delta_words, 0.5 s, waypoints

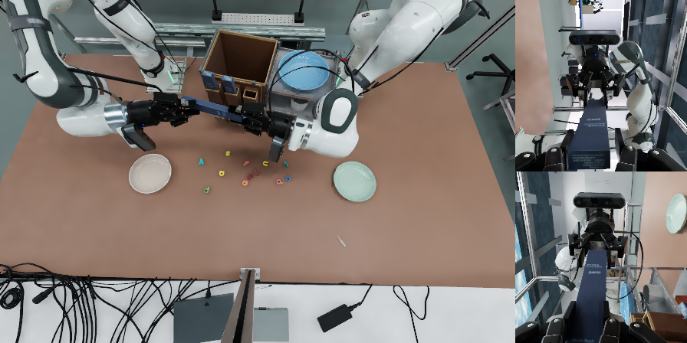R -183 498 367, 99 0 16, 0 100 0, 33. L -68 500 347, -96 -4 26, 3 -100 -2, 48. Camera 930, 1 95 32, 100 -1 0

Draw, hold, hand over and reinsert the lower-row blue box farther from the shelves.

R right 0 tipaway 0 open 1 L right 3 down 3 away 1 tipaway 0
